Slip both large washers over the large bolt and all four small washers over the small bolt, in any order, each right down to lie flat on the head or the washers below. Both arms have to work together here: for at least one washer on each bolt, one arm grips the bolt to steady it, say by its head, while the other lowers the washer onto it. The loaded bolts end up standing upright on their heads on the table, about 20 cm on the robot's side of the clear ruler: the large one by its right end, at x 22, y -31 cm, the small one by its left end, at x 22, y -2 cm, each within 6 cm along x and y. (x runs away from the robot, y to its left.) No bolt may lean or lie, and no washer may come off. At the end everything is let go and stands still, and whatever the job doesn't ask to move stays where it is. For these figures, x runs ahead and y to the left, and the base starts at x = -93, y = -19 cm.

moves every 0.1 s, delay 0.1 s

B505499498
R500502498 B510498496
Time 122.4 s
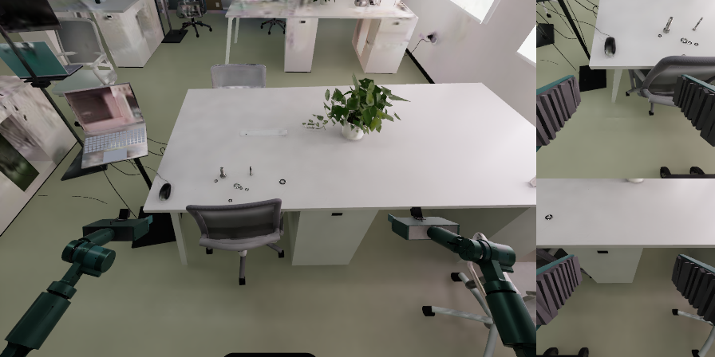C549 R614696368500568574600499501080e617646242 L380699368500568573600500500080e379646242 E500548

R499502498 B514496495
B518495495
B519495495
B519495495
B519495494
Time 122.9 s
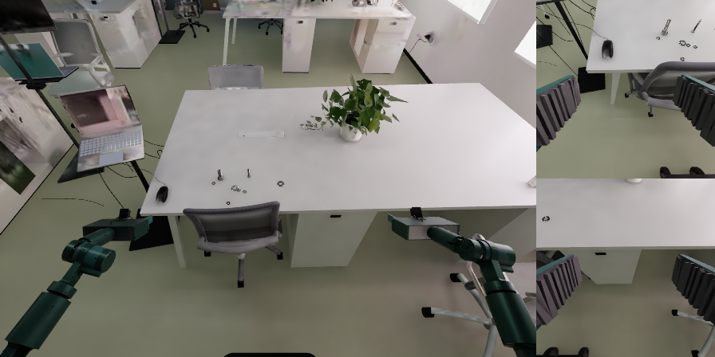C549 R611691373500568573600499501080e614640247 L378693374500568573600500500080e376640248 E500548

B519494494
B519494494
B519494494
B519494494
B519495494
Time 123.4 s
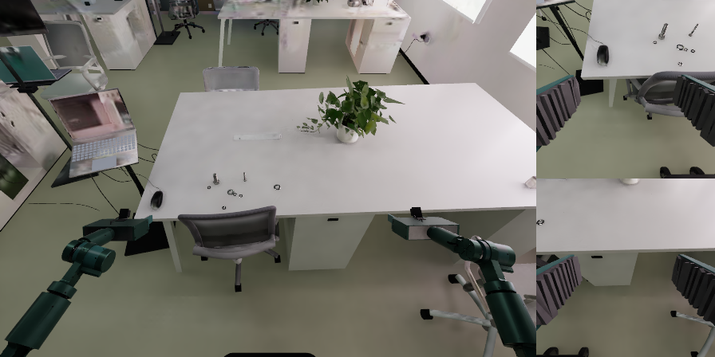C548 R617693375500568573600499501080e620643249 L384695375500568573600500500080e382642249 E500548

B519495495
B519495494
B519494494
B519494494
B519494494
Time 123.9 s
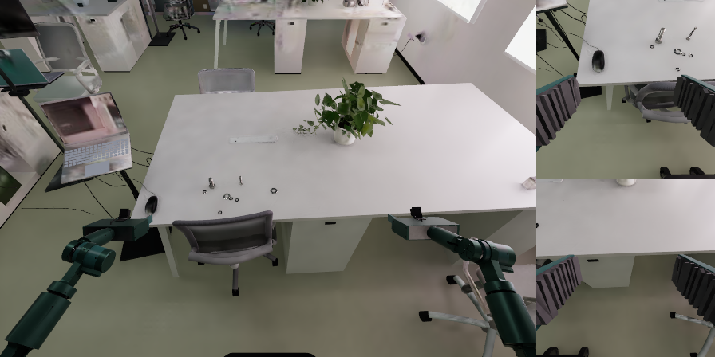C548 R616695376500568573600499501080e619644250 L383696377500568573600500500080e381644251 E500548

B519494495
B519495495
B519495494
B519495494
B519495494
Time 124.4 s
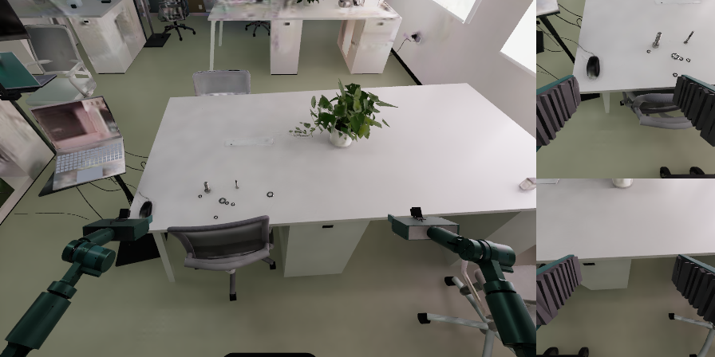C548 R621690373501568573600499499080e622639247 L388692378501568573600500498080e384639252 E500548

B519494494
B519494495
B519494494
B519495494
B519495494
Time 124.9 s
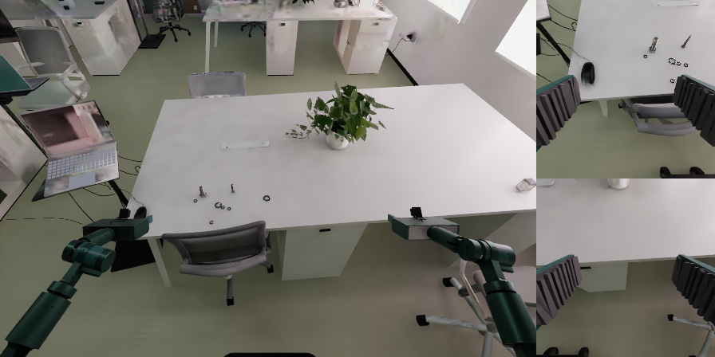C548 R617690377500568573600499501080e620640251 L384692378500568573600500500080e382640252 E500548

B519495494
B519495495
B519494495
B519494495
B520494494
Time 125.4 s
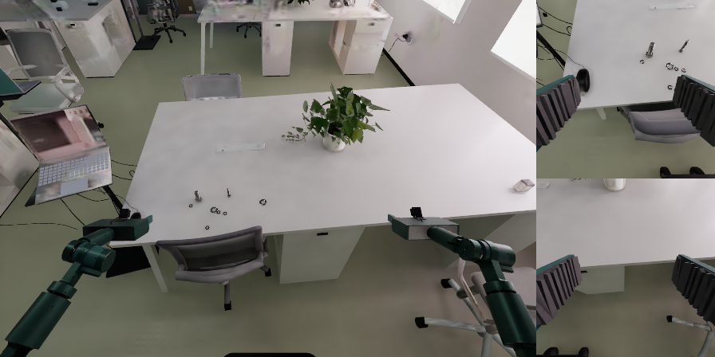C549 R617694374501568573600499500080e620643249 L384696377501568573600500499080e381643251 E500548

B520494494
B520495494
B519495494
B519495494
B519495494
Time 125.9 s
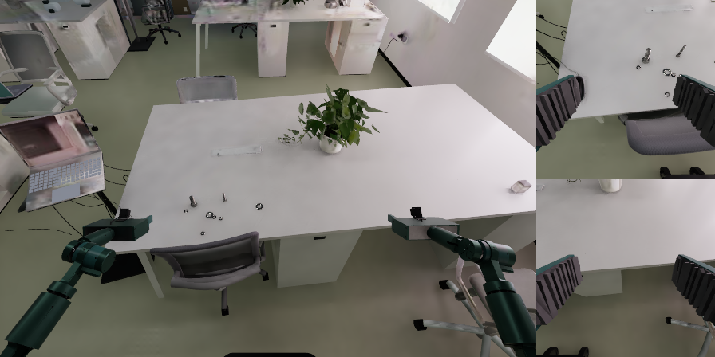C548 R618689381499568573600499503080e624639256 L385691377499568573600500502080e386638251 E500548

B519494495
B519494495
B519494494
B519495494
B519495494
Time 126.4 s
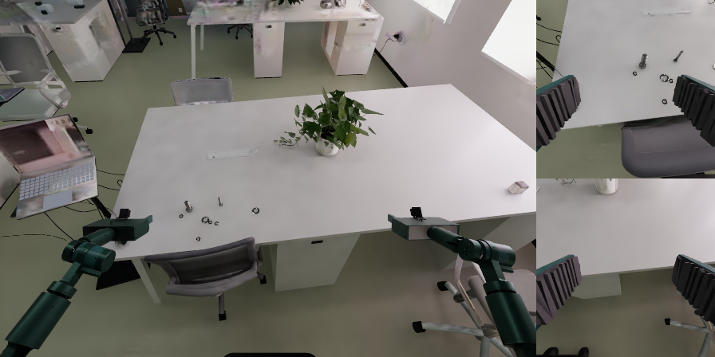C548 R616690377500568573600499502080e620640252 L383692376500568573600500501080e382640250 E500548

B519495494
B519495495
B519495494
B519495494
B519494494
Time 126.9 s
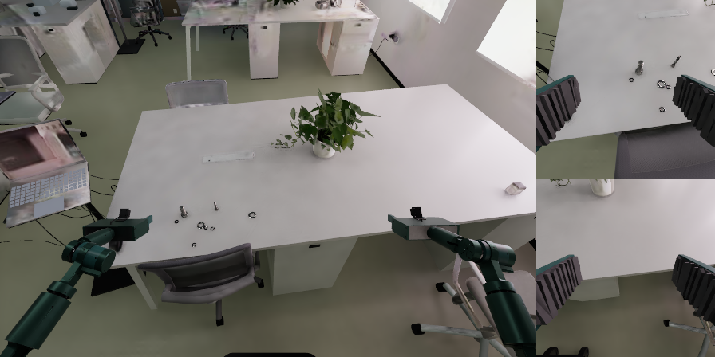C548 R617692377500568573600499501080e621642251 L384694376500568573600500501080e383642250 E500548

B519494494
B519494494
B519495495
B519495495
B519495494
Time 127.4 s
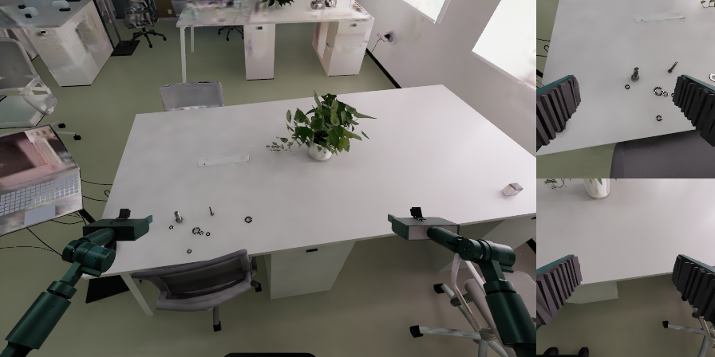C549 R618692374500568573600499501080e621642248 L385694374500568573600500500080e383641249 E500548

B520495494
B520494494
B520494494
B519494494
B519495494
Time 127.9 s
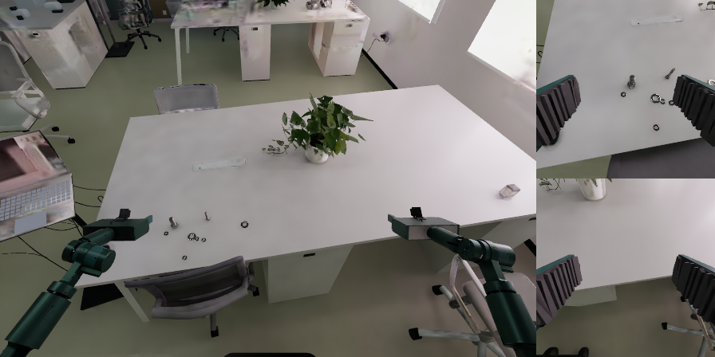C549 R616691375500568573600499501080e620640249 L383693374500568573600500501080e381640248 E500548

B519495495
B519495495
B519495494
B519495494
B519495494
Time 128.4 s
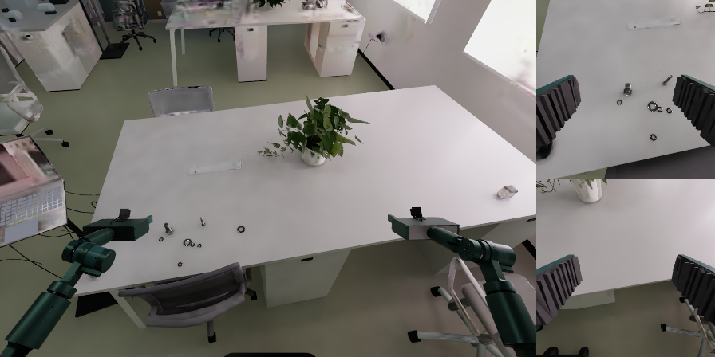C548 R616696371501568573600499500080e618646245 L383698373501568573600500499080e380646247 E500548

B519495494
B519494494
B519494495
B519494495
B519495494
